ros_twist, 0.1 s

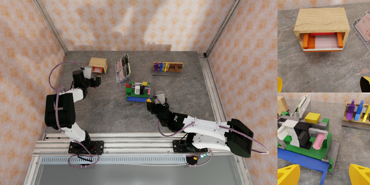R 239 -96 160, 89 22 -39, 23 -97 -1, 60. L 444 317 105, 85 -10 -52, -13 -99 -3, 93. Camera -164 10 953, 49 -1 -87, -1 -100 1

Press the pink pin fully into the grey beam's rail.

right_twist: {linear: {x: 0.006, y: 0.004, z: 0.002}, angular: {x: 0.00, y: 0.00, z: 0.00}}
right_gripper: {position: 0.060}
left_twist: {linear: {x: 0.000, y: 0.000, z: 0.000}, angular: {x: 0.00, y: 0.00, z: 0.00}}
left_gripper: {position: 0.093}
